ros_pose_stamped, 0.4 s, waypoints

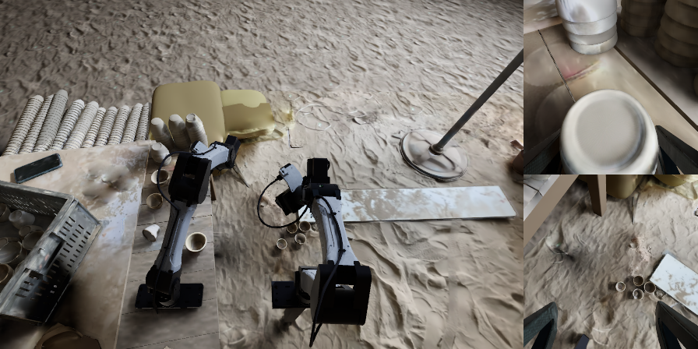R 275 -158 646, 48 37 -80, 62 -78 1, 80. L 511 193 502, 32 79 -52, 92 -38 -2, 67. Camera -187 -48 1427, 57 -3 -82, -2 -100 2
right_pose: {position: {x: 0.2749, y: -0.1582, z: 0.6458}, orientation: {x: -0.895, y: -0.314, z: -0.302, w: 0.101}}
right_gripper: {position: 0.0800}
left_pose: {position: {x: 0.5114, y: 0.1929, z: 0.5020}, orientation: {x: -0.727, y: -0.479, z: -0.404, w: 0.280}}
left_gripper: {position: 0.0675}

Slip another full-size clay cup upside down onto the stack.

right_pose: {position: {x: 0.2670, y: -0.1554, z: 0.6553}, orientation: {x: -0.892, y: -0.320, z: -0.300, w: 0.111}}
right_gripper: {position: 0.0799}
left_pose: {position: {x: 0.5126, y: 0.1925, z: 0.5029}, orientation: {x: -0.726, y: -0.480, z: -0.406, w: 0.278}}
left_gripper: {position: 0.0655}
